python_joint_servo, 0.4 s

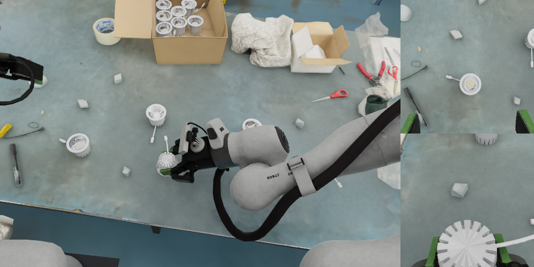R joints -45 64 57 -151 -41 191 -56, 335 77 72, -4 83 -55, 100 5 0, 49. L joints 6 -62 5 -161 1 126 10, 347 361 386, 46 0 -89, 3 -100 1, 85. Camera 4 0 848, 49 -1 -87, 9 -99 7
right.servo_j([-0.779, 1.108, 0.990, -2.639, -0.722, 3.329, -0.979])
right.gripper.move(0.049)
left.servo_j([0.104, -1.081, 0.095, -2.809, 0.013, 2.205, 0.168])
left.gripper.move(0.085)

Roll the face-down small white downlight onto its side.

right.servo_j([-0.816, 1.103, 1.016, -2.657, -0.724, 3.287, -0.975])
right.gripper.move(0.008)
